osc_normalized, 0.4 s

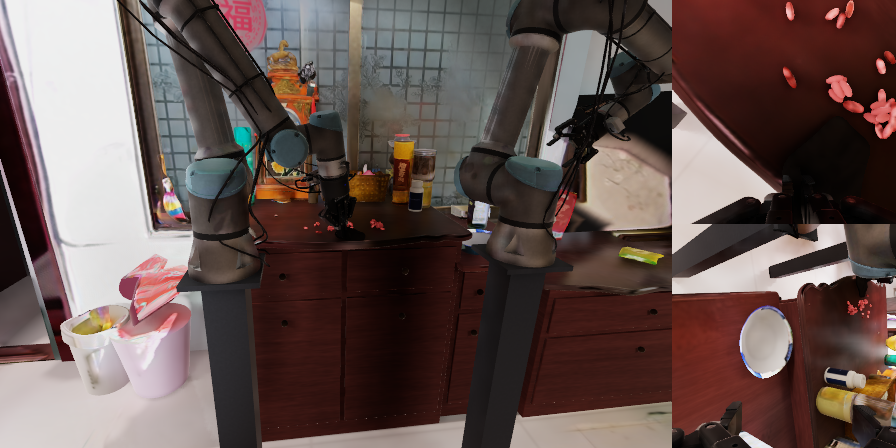R 322 -667 324, 15 73 -67, 15 65 74, 88. L 180 64 138, 14 -17 -98, 62 -75 22, 9. Camera -715 199 445, 95 -13 -30, -13 -99 1

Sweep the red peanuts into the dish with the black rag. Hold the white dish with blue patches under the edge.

[0.000, 0.000, 0.000, 0.000, 0.000, 0.000, -1.00, -0.013, 0.140, 0.002, 0.000, -0.001, -0.142, 1.00]
